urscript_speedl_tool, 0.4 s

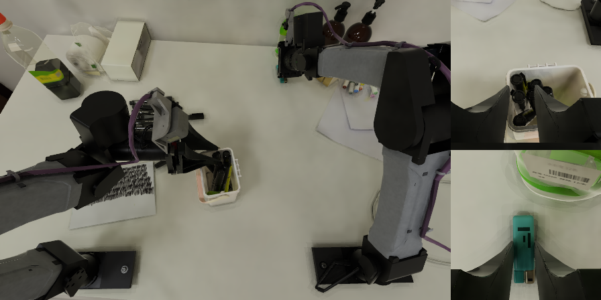R 193 545 523, -8 68 73, 99 0 12, 22. L -23 409 168, 99 15 6, 7 -4 -100, 28. Camera 564, 0 92 39, 100 -1 0

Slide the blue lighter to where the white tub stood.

speedl(in_tool([0.042, -0.023, -0.063, -0.02, -0.01, 0.02]), a=5) # right
rq_move(255) # right
speedl(in_tool([0.064, -0.003, -0.037, 0.00, 0.00, 0.00]), a=5) # left
rq_move(175) # left
